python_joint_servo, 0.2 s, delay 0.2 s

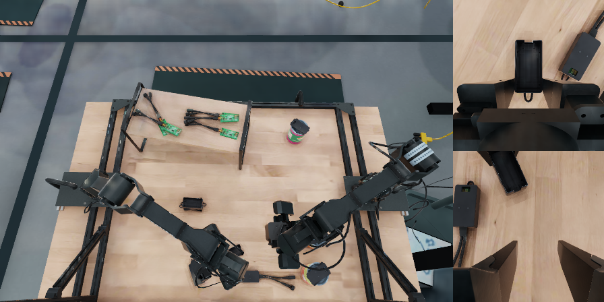R joints 32 95 61 -31 15 26, -163 -114 107, -1 49 -87, 100 4 1, 33. L joints -28 130 101 -48 -9 122, -214 21 43, 3 -26 -97, -87 -48 10, 35. Camera -301 31 1027, 42 0 -91, 1 -100 1
right.servo_j([0.562, 1.661, 1.063, -0.535, 0.257, 0.454])
right.gripper.move(0.033)
left.servo_j([-0.487, 2.272, 1.763, -0.843, -0.154, 2.129])
left.gripper.move(0.035)

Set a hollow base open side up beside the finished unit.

right.gripper.move(0.032)
left.servo_j([-0.460, 2.319, 1.787, -0.683, -0.189, 2.580])
left.gripper.move(0.000)
